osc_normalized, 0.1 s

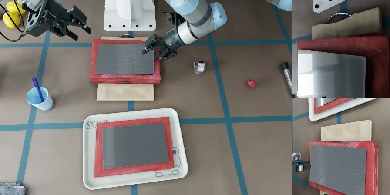R 323 -172 205, 2 57 -82, -4 -82 -57, 66. L 337 76 93, -4 -67 -74, 4 74 -67, 60. Camera 850 2 799, -41 7 -91, 6 100 5

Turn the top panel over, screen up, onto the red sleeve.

[-0.002, 0.002, -0.034, -0.048, 0.000, -0.004, -0.48, -0.001, 0.014, 0.000, 0.000, 0.000, 0.000, -0.36]
